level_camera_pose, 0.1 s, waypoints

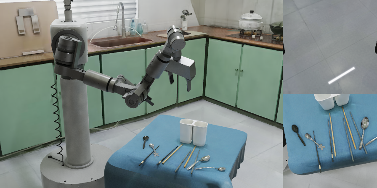R 190 506 1515, 17 89 43, 75 16 -64, 94. L 76 948 2425, 74 66 13, 14 4 -99, 94. Base. Camera 930, 0 34 94, 100 0 0
R547626629517589543575516436094 L519737856574566513514504401094 B500500500

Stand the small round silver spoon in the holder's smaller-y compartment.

R548626629518589543576515436094 L519737856574566514515503401094 B508495510
